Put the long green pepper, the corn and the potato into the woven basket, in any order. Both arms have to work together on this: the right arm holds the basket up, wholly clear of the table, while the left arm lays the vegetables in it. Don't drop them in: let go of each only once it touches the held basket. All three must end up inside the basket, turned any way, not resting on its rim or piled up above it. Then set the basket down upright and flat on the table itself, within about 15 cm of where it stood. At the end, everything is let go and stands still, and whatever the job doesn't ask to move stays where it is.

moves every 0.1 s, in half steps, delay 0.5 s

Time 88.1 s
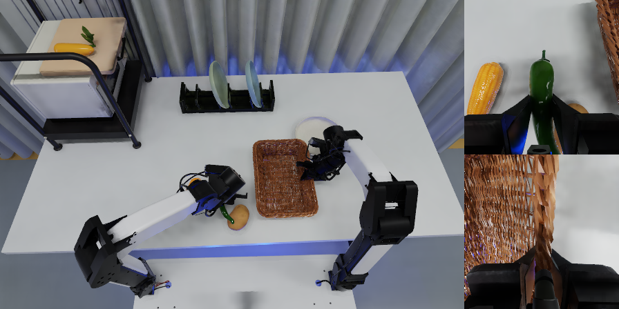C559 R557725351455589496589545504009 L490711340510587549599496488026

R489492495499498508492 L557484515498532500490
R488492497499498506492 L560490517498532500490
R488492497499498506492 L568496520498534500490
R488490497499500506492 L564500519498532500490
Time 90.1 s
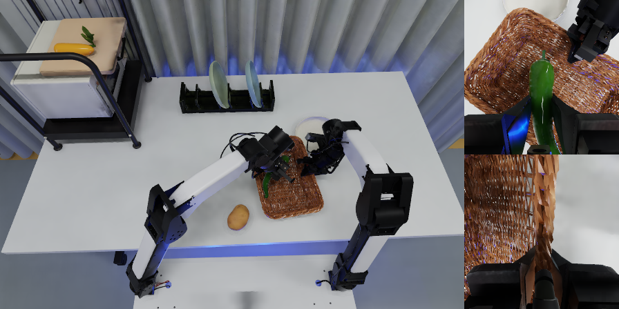C559 R558723354455589491587546516009 L534701356537588530569496427026

R490494497499498506492 L508504497
R490494497499498506492 L508504499
R492494499 L508504499
R492494499 L508504497
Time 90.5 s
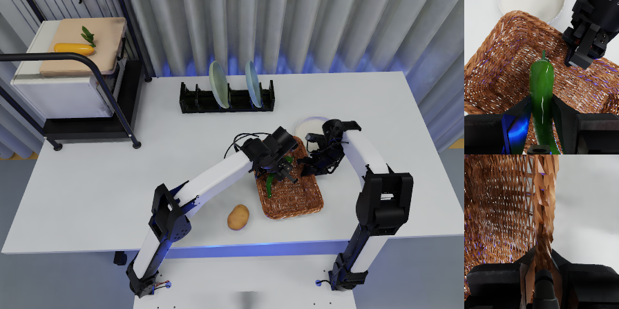C559 R558723353455589490587546516009 L536702356537588530568496427026

R492496499 L506504497
R492496497 L506504499
R494496497 L506504499
R494498497 L506504499
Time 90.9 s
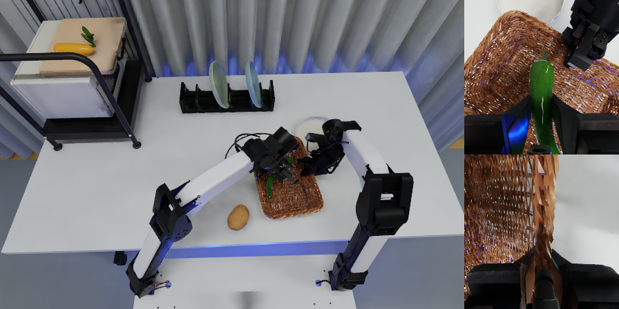C559 R557723353455589490587546516009 L537702356537588529568496426025

R492496499 L506504499
R492496499 L506504499
R494496499 L506502499
R494496497 L504502500
R494496497
R494498499
R494498499
R494496499 L510524503
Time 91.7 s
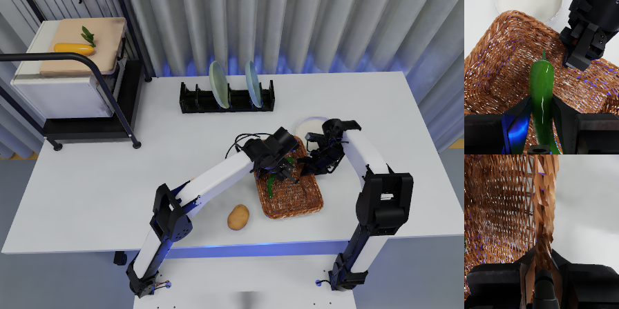C559 R557722354455589490587546516009 L537703356538588529567495426025

R494496499 L515546506502498498490
R494496499 L512542503
R494496497 L508534503
R494496497 L506528503
R494498499 L504530502
R496498500 L504524502
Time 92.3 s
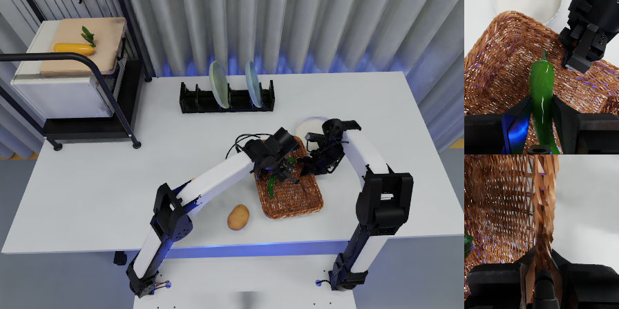C559 R557722353455589490587547516009 L538703356538588529567495426025

R496498500 L504514502
R496498500 L502514500
R496498500 L500516500
R496498500 L500518500
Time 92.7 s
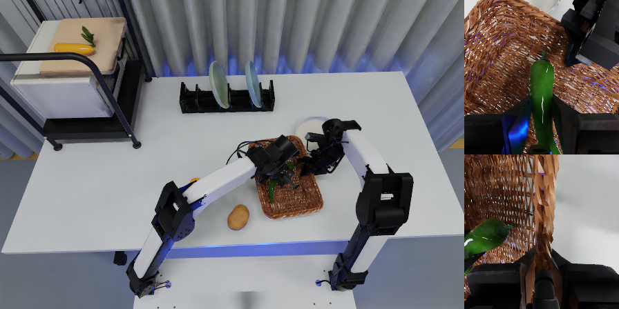C559 R557722353454588490587547516009 L540713356538588528566495425025

L500518500
L500516500
L498516498
R496496500 L494514497
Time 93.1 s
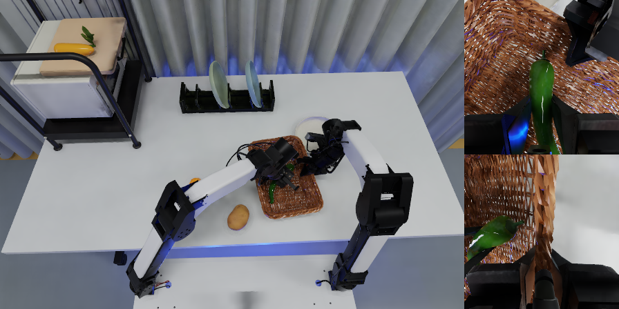C559 R557722353454588490587547516009 L540716357539587529566495425025

R494496499 L494512497
R494496499 L492510497
R494496497 L492510497
R494496497 L492510497
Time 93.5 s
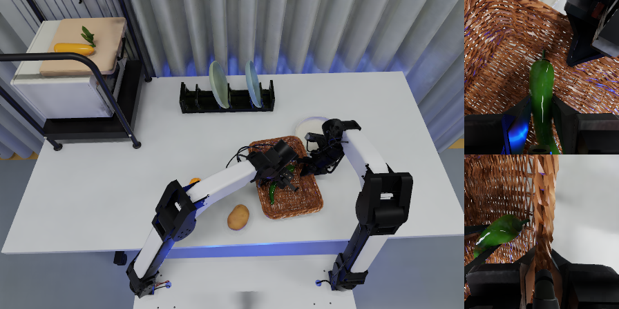C559 R557723353454588490587547516009 L541718357540587530566495425025

R494496499 L492510497
R494496499 L492510497
R494496499 L492510497
R494494499 L492510497
R494494499 L494508497
R494494499 L494508497
R494494499 L492508497
R494494499 L492508499
R494494499 L494508497
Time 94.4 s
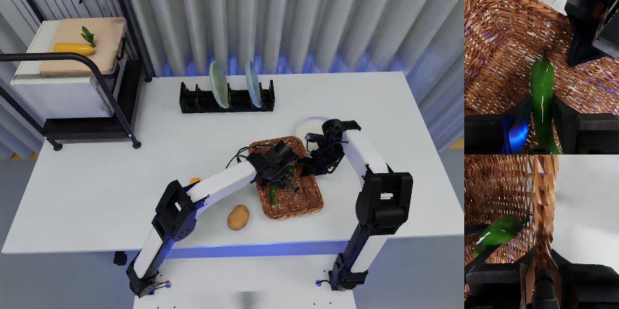C559 R557723353455588490587547516009 L541718357540587530566495425025

R494494499 L494508497
R494496499 L492508499
R494496499 L492508497
R494496499 L494508497
R494496499 L494508497498500502520
R494496499 L494508499498500502520
R496496500 L494506497498500502516
L494504499
L494506499
L494506499
L496506500
L485478490500498504500
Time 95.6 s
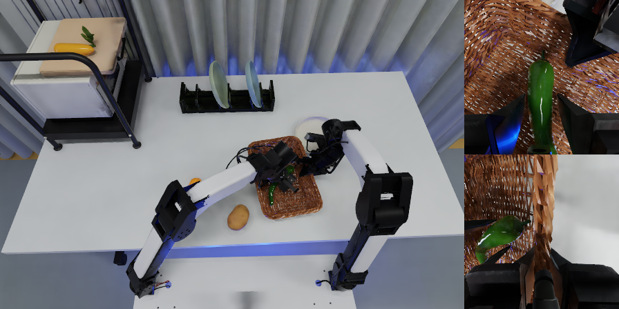C559 R556722353453588490586548516009 L541719357540587529566494425042

L476452483500496504500
R504502502 L456424477500492504500
R512510503501500494492 L451404472502490498500
R514512504501500492492 L445418474504490496500
R512512503499500492492 L438442475502490498500
R512512501499500492492 L440466479500492500500
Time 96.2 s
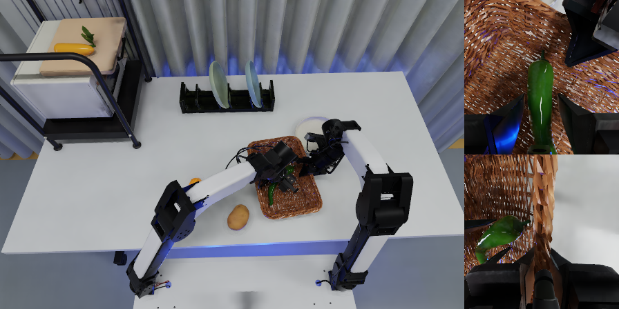C559 R556721353451587489585550516009 L539717356539587529567495426044

R512512501499500492492 L435476485502492500500
R512512501499500492492 L431484488504490498500
R512512501499500492492 L435490490504490496500
R512514501499500492492 L436492493505492494500
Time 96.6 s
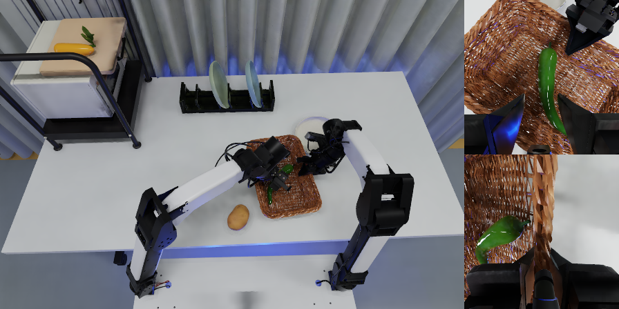C559 R555720353449586490584552516009 L529703351536588532571496430044

R512512501499500492492 L434494492507492495500
R512512501499500492492 L436494493506494497500
R512514501499500492492 L438496493506494497500
R512512501499500492492 L436498495506492497500
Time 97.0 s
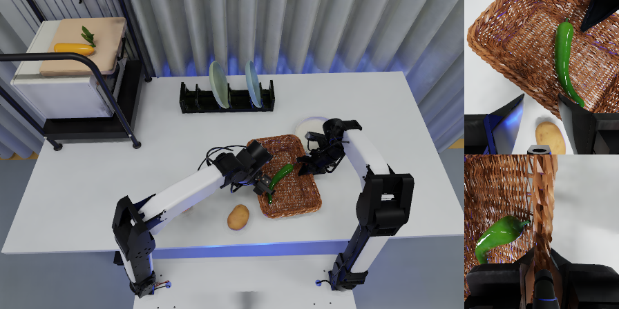C559 R555720353449586490584552516009 L515702346531589533575498434044

R512512501499500492492 L438500495506492497500
R512514501499500492492 L436502495506492497500
R512512501499500492492 L436506493506492497500
R512512501499500492492 L438506493506492497500
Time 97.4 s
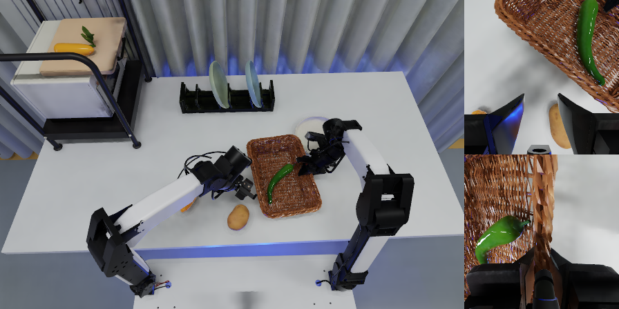C559 R555720353449586490584552516009 L502703344529589536579498439044

R512514501499500492492 L442510493506490497500
R512512501499500492492 L440514495506490497500
R512512501499500492492 L442514495506490499500
R512512501499500492492 L444514496508490499500
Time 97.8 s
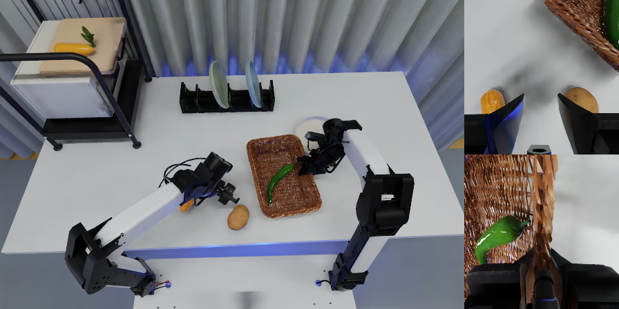C559 R555720353449586490584552516009 L488706341526589538583500444044

R512514501499500492492 L450514496508490497500
R512512501499500492492 L456512499508490497500
R510512501499500492492 L466506500508494497500
R510512501499500492492 L474502501506496499500
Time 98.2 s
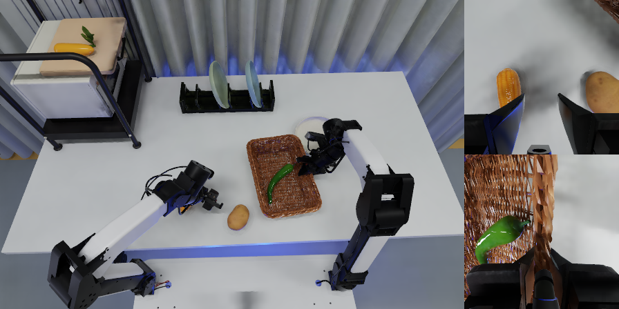C559 R555720353449586490584552516009 L475711339522589541587501451044

R512512501499500492492 L479500504506496499500
R512512501501500492492 L485498504506498497500
R512510501501500492492 L490496503506498497500
R510510501499500492492 L492494503506500497500
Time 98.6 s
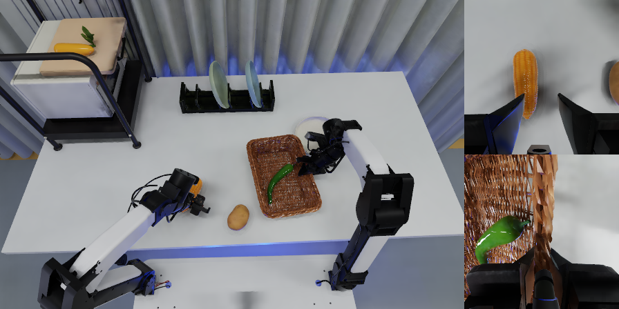C559 R555720353449586490584552516009 L464716336518588543591502458044

R510508501499500492492 L492494503506500497500
R512510501501500492492 L491494505506500497500
R512512499499500492492 L493494505506500497500
R512510501499500492492 L500492504506500497500
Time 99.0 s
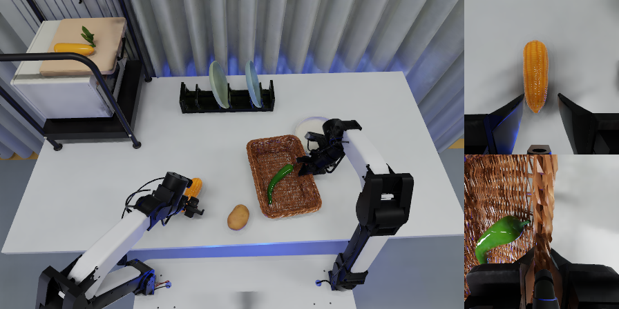C559 R555721353449586490584552516009 L459719336516588544592503461044

R512508503501500492492 L506490505504502496500
R512510501501500492492 L505488507504502496500
R510512499499500492492 L505488507504502496500
R510510501501500492492 L507486507506502497500
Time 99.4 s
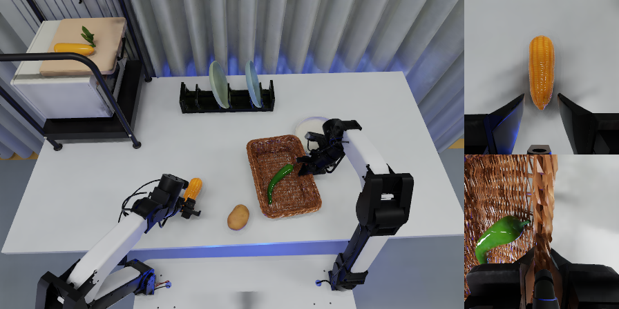C559 R555721353449586490584552516009 L456720335514588545593504463044

R512510501501500492492 L507486505506502497500
R512510501501500492492 L507486507506502497500
R512508501501500492492 L505488507504502496500
R510508503501500492492 L505488507504502496500
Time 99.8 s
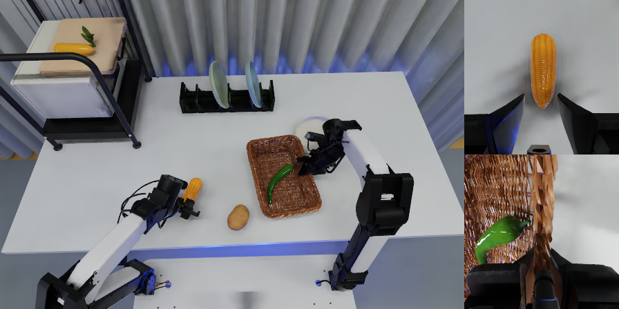C559 R555721353449586490584552516009 L456720335514588545593504463044

R512508503501500492492 L505488507504502496500
R512508503501500492492 L507486507506502497500
R512508501501500492492 L507486507506502497500
R512510501501500492492 L507486507506502497500
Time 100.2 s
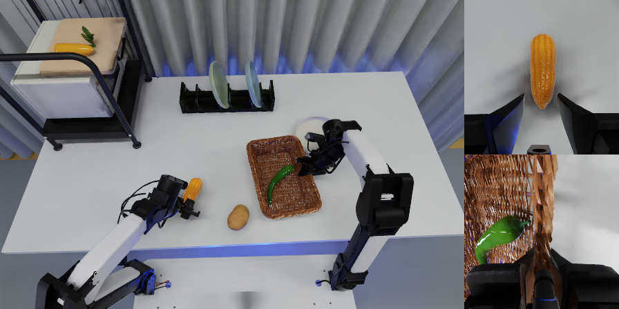C559 R555721353449586489584552516009 L456720335514588545593504463044

R512510503501500492492 L507486507504502496500
R512508503501500492492 L507486507504502496500
R512508503501500492492 L506490505
R512508503501500492492 L504490504
R512510503501500492492 L504490504
R512510503501500492492 L510512521504502496528
R508508501499500494492 L516532536504502496528
R508506501 L515524530504502496515
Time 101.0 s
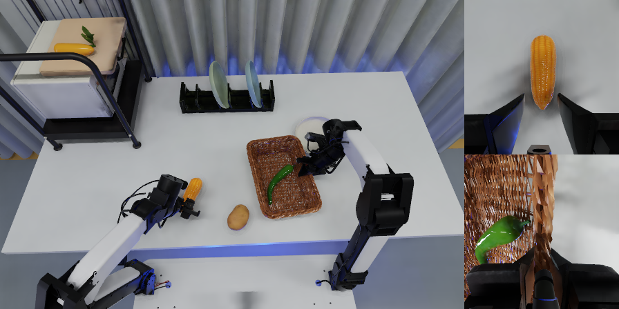C559 R555721353449586489584552516009 L456720335514588546593504463044

R508506501 L513518528504502496500
R506508501 L511522527504502496500
R506508499 L511528527
R506508499 L511520523504502496500
R506508499 L510508517504502496500
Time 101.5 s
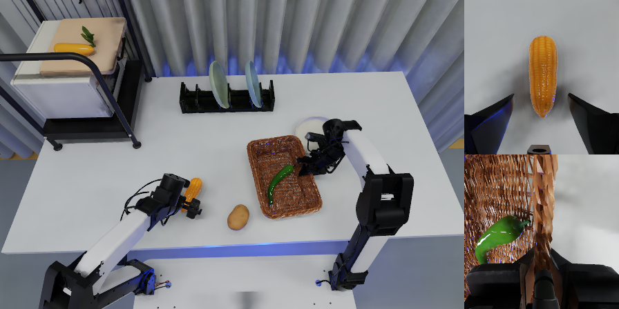C559 R556721353450586490585551516009 L457724338515588546593504463070

R506508499 L508506515
R508508501 L507508513
R506506501 L507508513
R502504500 L507508513
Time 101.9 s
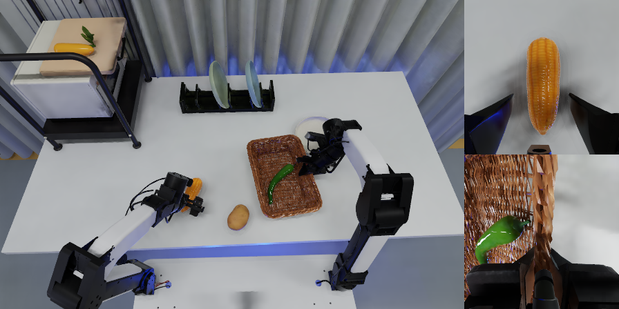C559 R556721353450586490585551516009 L458730342515588546593504463071

L507508513
R502504500 L507508511
L505504509
L503500506
